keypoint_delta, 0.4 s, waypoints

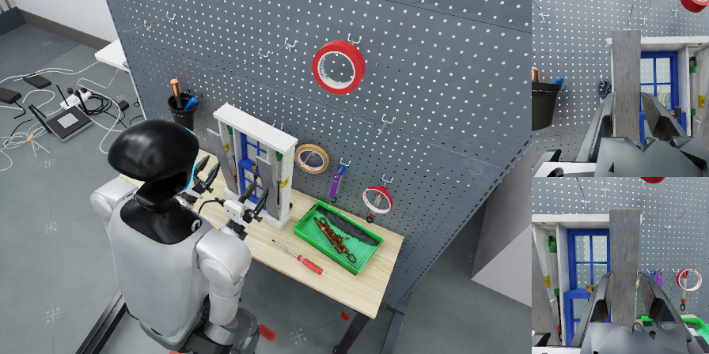R -14 755 582, 54 -42 73, 81 0 -59, 35. L -152 761 684, 54 -49 69, 79 2 -61, 35. Camera 1014, 0 77 64, 100 0 0

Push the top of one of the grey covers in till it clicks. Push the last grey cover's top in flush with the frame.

R497480497497502502492502509 L501476498498501501505502497
